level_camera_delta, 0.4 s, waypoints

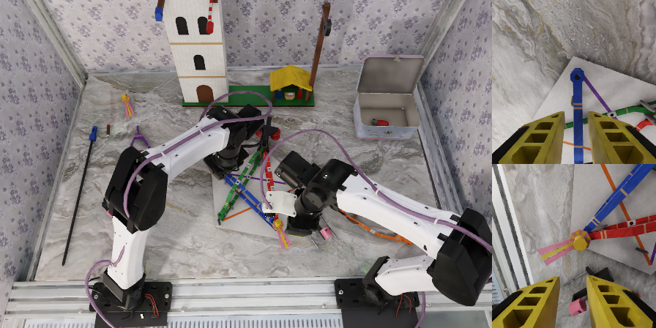R 102 842 304, -21 98 -1, 12 4 99, 26. L -77 874 467, -14 98 10, 75 4 66, 21. Camera 953, -2 87 49, 100 2 0

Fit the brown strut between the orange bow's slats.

R480488510505499512501 L502489502503499498502
